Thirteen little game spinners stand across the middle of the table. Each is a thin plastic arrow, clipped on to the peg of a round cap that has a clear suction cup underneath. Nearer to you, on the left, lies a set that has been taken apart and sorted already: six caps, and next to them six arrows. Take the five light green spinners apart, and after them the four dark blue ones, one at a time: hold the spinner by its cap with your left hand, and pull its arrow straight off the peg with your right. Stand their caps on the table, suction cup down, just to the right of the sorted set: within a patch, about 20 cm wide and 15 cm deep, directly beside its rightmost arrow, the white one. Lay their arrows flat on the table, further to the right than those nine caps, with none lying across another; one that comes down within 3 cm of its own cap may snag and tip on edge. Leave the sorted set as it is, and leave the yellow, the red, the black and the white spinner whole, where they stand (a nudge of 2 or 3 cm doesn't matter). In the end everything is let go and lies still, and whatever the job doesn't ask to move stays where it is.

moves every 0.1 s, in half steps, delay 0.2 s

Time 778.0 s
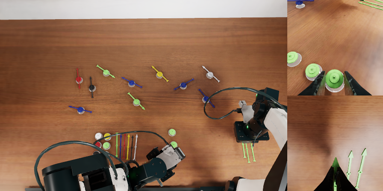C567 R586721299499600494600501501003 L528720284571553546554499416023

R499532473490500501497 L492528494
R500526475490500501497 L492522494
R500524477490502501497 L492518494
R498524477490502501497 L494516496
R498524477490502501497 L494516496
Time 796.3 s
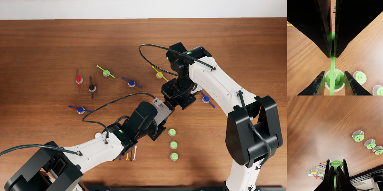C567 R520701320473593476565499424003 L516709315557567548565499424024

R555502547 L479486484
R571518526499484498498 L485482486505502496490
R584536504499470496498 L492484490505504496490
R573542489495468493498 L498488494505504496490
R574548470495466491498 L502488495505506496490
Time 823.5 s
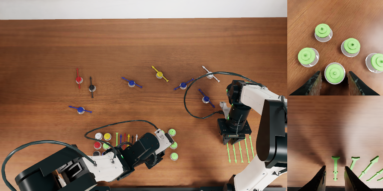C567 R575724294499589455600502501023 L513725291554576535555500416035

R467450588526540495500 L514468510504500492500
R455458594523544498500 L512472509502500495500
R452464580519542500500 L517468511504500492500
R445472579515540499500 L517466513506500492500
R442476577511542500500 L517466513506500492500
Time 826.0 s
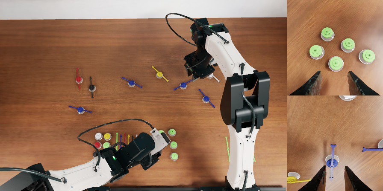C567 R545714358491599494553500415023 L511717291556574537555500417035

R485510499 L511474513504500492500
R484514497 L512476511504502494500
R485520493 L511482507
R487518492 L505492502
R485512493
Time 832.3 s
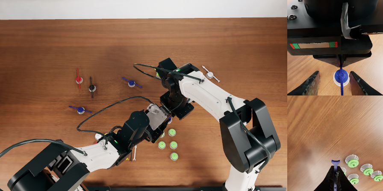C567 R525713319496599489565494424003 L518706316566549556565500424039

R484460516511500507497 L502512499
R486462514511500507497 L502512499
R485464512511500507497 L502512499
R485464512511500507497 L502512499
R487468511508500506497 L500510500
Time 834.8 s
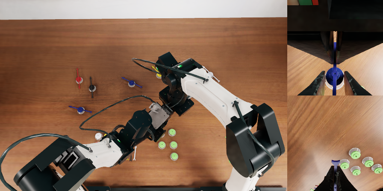C567 R523705321494600493565499424003 L519707317566549557566500424024

R497488503 L497504499
R498492505 L497504499
R497494503 L497504499
R497496503 L497504499
R497496503 L499504498
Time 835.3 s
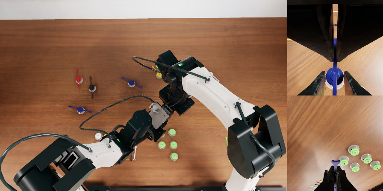C567 R523703321493600494565499424003 L519707317566549557566500424024

R497496503 L499504498
R499496503
hold
hold
hold
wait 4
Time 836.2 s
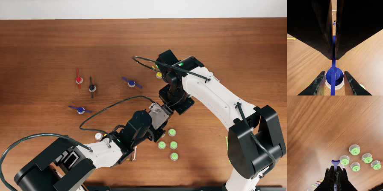C567 R522703321493600494565500424003 L519708316566550557566500424024

R503500503 L497500499
R508500504 L497498497
R519498512 L494498494
R529498524 L493494492
R544496535 L485492488
R558500545 L481484483
R571512526499484498497 L486480479505502496490
R579526502497468497497 L493480479505506496490
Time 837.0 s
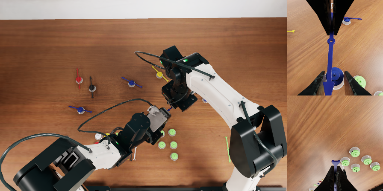C567 R527700325491600496564502423003 L516711313564553555566499424024

R583538471494458496497 L499486473503506497490
R586540451494454496497 L503488465501508497490
R568532457499462496497 L508486468503508497490
R567532455499462496497 L510488463503508497490
R573538449499460496497 L509492454503508497490
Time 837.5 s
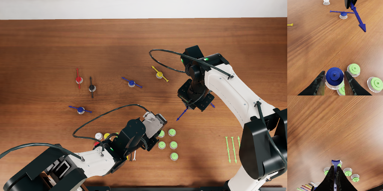C567 R540703321492599493578502437003 L514711308566554553563499423024

R568536453496466495497 L508490461503506497490
R568538451496464495497 L507492459
R569542448498460494497 L510492456504502494490
R564538448495466493497 L508492461
R566540445495462493497 L507492466502500495490
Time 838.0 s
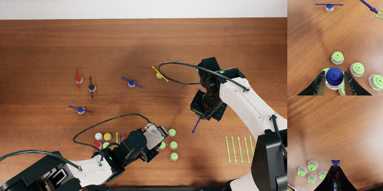C567 R550707313492599493589503455003 L515714297568555548557500418024

R567544445496460495497 L508494463502500495490
R562542446494466496497 L508492470502500495490
R559544445496462495497 L507496472502500495490
R555546447496460495497 L508496474504500494490
R550540449494464494497 L507498478
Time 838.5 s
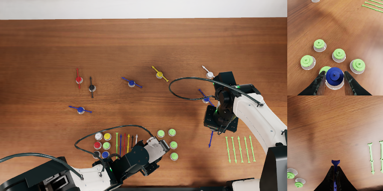C567 R559712305494600492596503472003 L516717288569557545554500416024

R542542458494462494497 L503508484
R536544464494464496497 L502512489
R532546463492466496497 L501514491
R525542468492476496497 L501516496
R518540473492486496497 L500514500
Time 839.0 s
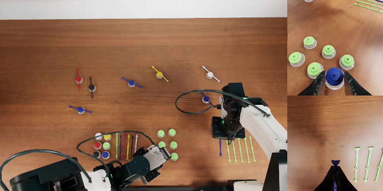C567 R566718299497600493600503495003 L517719283571555544553501415024

R514538474490494497497 L501514502
R514538474489498498497 L501514502
R513540472489498498497 L503512501
R513542470489500498497 L503512501
R511540471488500496497 L502510499
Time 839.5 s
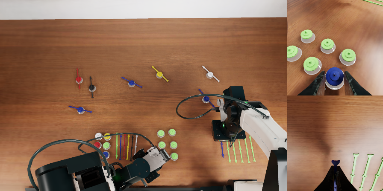C567 R567721300497600495600503501003 L516723283570555545554501416024

R511534471486502496497 L502504499
R511528471486502496497
R511526471489502498497 L503496501
R512524473489502498497 L504496501
R512524473489502498497 L503496501
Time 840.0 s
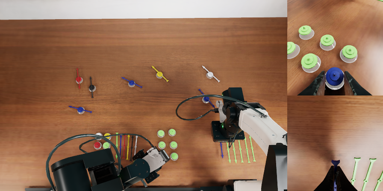C567 R567723300498600494600503502003 L516725283570555545554501416024

R512524473489502498497 L503496501
R509520478490500497497 L503496501
R506512487 L503498501
R504504494
R503502497
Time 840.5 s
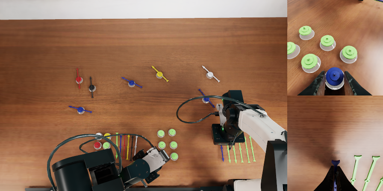C567 R568726296499599489600502501003 L516725283570555546554500416024

hold
hold
hold
hold
R498500501500500500521 L502498499500500500514
R498500501500500500521 L502498499500500500512
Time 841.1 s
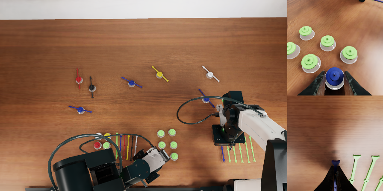C567 R569726296499599489600501501003 L516725283570555546555500416024

R500500500500500500515 L503498501500500500510
hold
hold
L503496501
R498480501 L499470498
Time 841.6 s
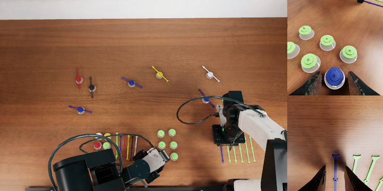C567 R569726296499599489600501501023 L516725283570555546554501416035

R498460501 L495446498
R492444530503488501500 L503440501502500493500
R486434575511476500500 L508454504501500491500
R487448577513476502500 L505482502
R480464571507472502500 L506486504
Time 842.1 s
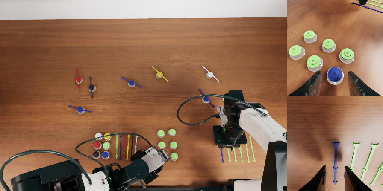C567 R569720298499599487600501504023 L515719282569556545554501416035

R474472571502470499500 L508484504499498498500
R470470591504468501500 L508482504
R476474570504476501500 L510478505
R477476567504476501500 L508480506
R473478573502472499500 L504484505499500498500
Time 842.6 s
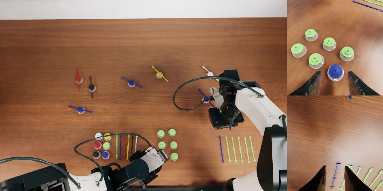C567 R565716312500599489598502520023 L514718282568558545555501416035

R469476592504468501500 L504482505
R475480568504476501500 L508480506
R475482566503474501500 L510480505
R473480573502472499500 L506484504499500498500
R466482590503468501500 L503484503
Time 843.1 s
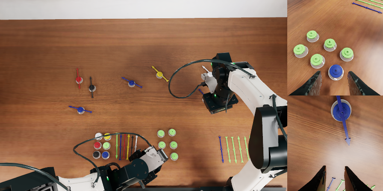C567 R562714325502599488594502533023 L513717282568558545555501416035

R473484567503474501500 L508480506
R474488558504474501500 L506482506
R476488553502474499500 L505484507499500498500
R473490556502474499500 L504486505
R475492549503476501500 L506482506
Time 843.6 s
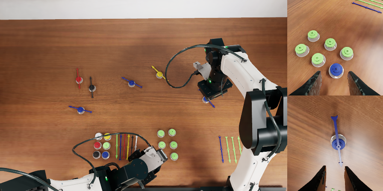C567 R559713338503599489588502547023 L512716281566560545555501416035

R478490535503480501500 L508484506
R484496521503486501500 L508486506
R484504510502490499500 L508488506
R486508507502494499500 L508488506
R486514503 L508490506
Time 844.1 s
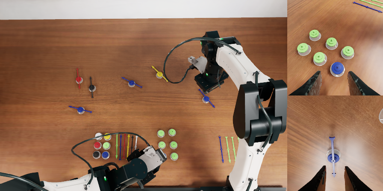C567 R558714343504599489584502554023 L512715281566560545555501417035

R487518498 L508490504
R488522491 L506494500
R488518491496496501500 L504496499
R487512494496494501500
R488508496
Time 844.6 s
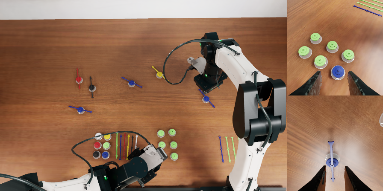C567 R557716344505599491584501554023 L513714282567559545555500417035

R488506496
R488506496
R488506496
R488506496
R490504497
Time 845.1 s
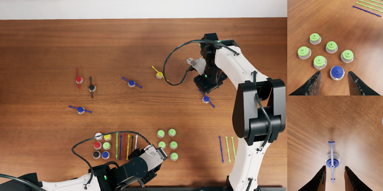C567 R557717344505599490583502556023 L513714282567559545555500417035

R496502499
hold
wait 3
R498510501500500500505
R499520503500500500505
R498526501
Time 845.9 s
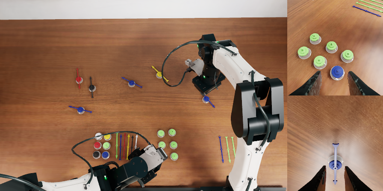C567 R556717344505599490582502557026 L513714282567559545555500417035

R499524496
R499518496
R497516499
R497518499
R497516497
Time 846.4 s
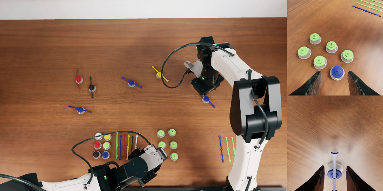C567 R556722344505599490582502557028 L513714282567559545555500417035

R499512496
R499510498
R499506498
R499506498
hold
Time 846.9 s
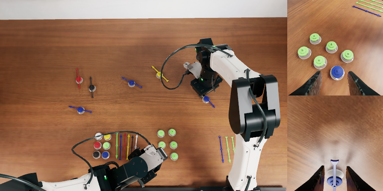C567 R556724344505599490582502557028 L513714282567559545555500417035

hold
hold
hold
hold
R499500498500500500472 L500500500498500501505
R499500498500500500472 L500500500498500501505
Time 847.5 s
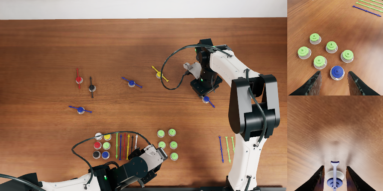C567 R556725344505599489582502557028 L513714282567559545555500417035

R499500498500500500492
L503498501
hold
hold
R500476500 L503494501501498497500
R500454500 L501490504
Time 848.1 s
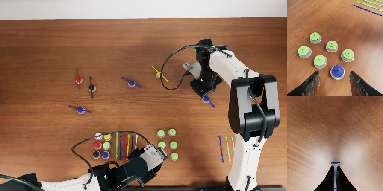C567 R556725344505599489582502557003 L512714282567560544555500417039

R494446500502516499498 L501484508503496497500
R487440511509532501497 L500480513502494495500
R475438513515544501497 L497482520501494497500
R467436508515552501498 L494484525501494497500
R459438498513556502497 L498486530503494497500
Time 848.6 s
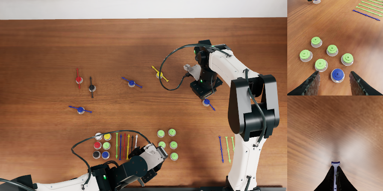C567 R555723340506599484587503549003 L513711284567558546557500418039

R453446487511558502497 L498488530
R452454479510560503497 L500490536504498499500
R452460472507560502497 L501494538
R452464472507560502497 L503498539502502499500
R452466472507562502497 L503498539502502499500
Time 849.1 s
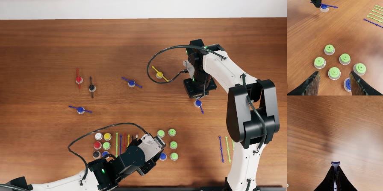C567 R546718336502599487598500520003 L512708292566555551562500421039

R452466472507562502497 L504500537
R451466475507562502498 L504502537502502499500
R451468475510562503497 L506502536
R452470477510562503497 L506504534502502499500
R456470477507562502497 L507504532502502499500
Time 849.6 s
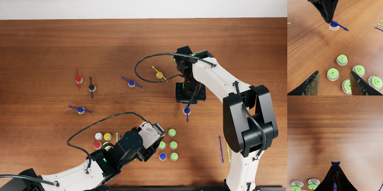C567 R536716329500599486599498488003 L511707302565553554564499423039

R457472481507562502497 L508506529502502499500
R462474484508562504497 L509508525502500499500
R465474485508562504497 L509508525
R468472488508562504498 L507508521502498499500
R471472489507562502497 L509506520
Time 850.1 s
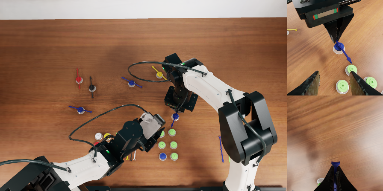C567 R528716323497599488590497456003 L513706309566551556565500424039

R476472492507562502498 L510508516
R479472495507562502497 L509508514
R485466501508546504497 L514510514
R491462505508530504497 L516510516
R496458508508518504498 L515512514
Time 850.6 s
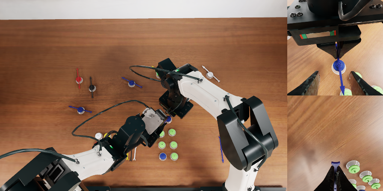C567 R524715320496599490570496429003 L515706313565550557566500425040

R496458508508510504498 L514510510
R495458510508506504497 L514510510
R495456510508504504498 L514512510
R494452513508504506497 L514512510
R491452518510504505497 L510512505
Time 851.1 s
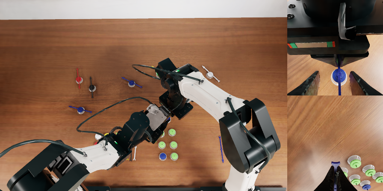C567 R524713319496599490566495425003 L518706316565550557566500425040

R488454521511504507497 L507510502
R490458520511504507498 L504510499
R491460518510504505497 L503510497
R491460518510504505498 L503512497
R492460520510504505497 L503510497
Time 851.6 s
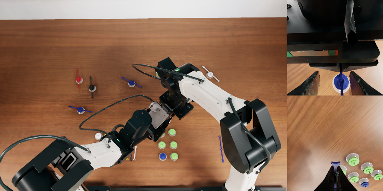C567 R524712319496599490566495425003 L519707317565549557566500425040

R493468517510502505498 L501508497
R497482510505502502497 L499504498
R501494502
hold
hold
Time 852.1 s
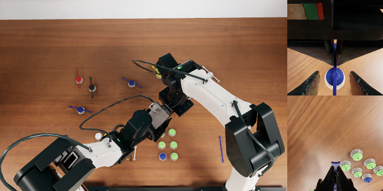C567 R523707321493600494565500424003 L519708317565550557566500425040

hold
L503502501501500497500
L503502503504500494500
L500504500
L496510495
L495512491
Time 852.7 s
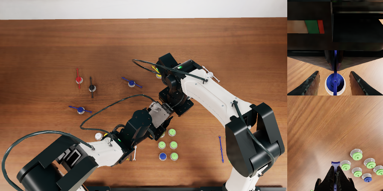C567 R523707321493600494565500424003 L520706318567546559566500425040

L495512491
L493512492
L494512494
L494510494
L496508495
L497504497
hold
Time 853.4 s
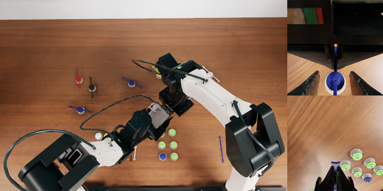C567 R523707321493600494565500424003 L520707318566547558566500425040

hold
hold
L502500499498500501460
L500500500498500501460
L500498500500500500477
L500498500500500500477
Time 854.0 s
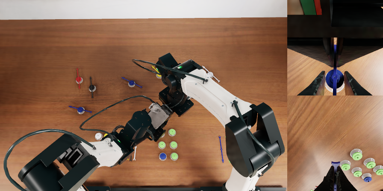C567 R523707321493600494565500424003 L519708317566547558566500425024

L500500500500500500477
R500496500
R500490500
R501490502
R499486503
R499482503
R499486503
R500486500
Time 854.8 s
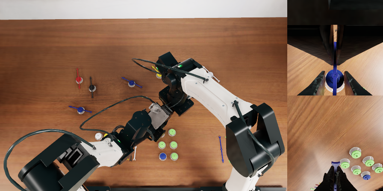C567 R523705321493600493565499424003 L519708317566548558566500424024

R500484500
R500486500
R499488503
R501492502
R499492503
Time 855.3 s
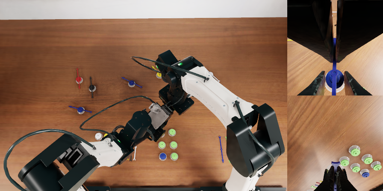C567 R523704321493600493565499424003 L519708317566548558566500424024

R498492501
R500492500
R500494500
R500494500
hold
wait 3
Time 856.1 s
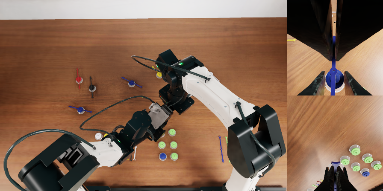C567 R522703321493600494565500424003 L519708317566548558566500424024

hold
R505500502 L499498498
R508500504 L497500497
R517500513 L494500494
R526498520 L488498491
R542496536 L483496487
R552498545 L479490482
R562510525500482500498 L481490481500502500490
R568526500497466499498 L484492484500506500490
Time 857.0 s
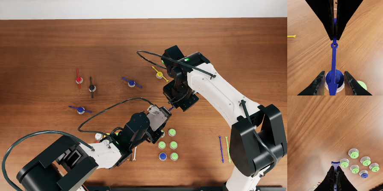C567 R528700326492600495563501423003 L517709315566549557566500424024

R568538465497454497498 L485498486498508501490
R570540446497450497497 L481508483497510503490
R552530456499460496498 L488506483497510503490
R552532456499460496498 L487506481499510503490
R559538450499458496497 L484508478499510504490
